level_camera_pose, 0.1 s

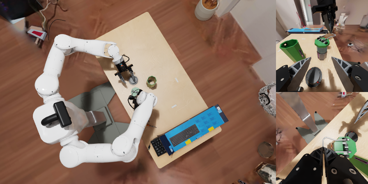R -24 1247 105, -35 94 4, 25 5 97, 3. L -63 1271 267, 44 50 -74, -86 1 -51, 60. Camera 1407, 0 99 14, 100 0 0
R494812276465594504525505597003 L484818317544550426414501449060

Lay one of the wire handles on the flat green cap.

R494812276465594504525505597000
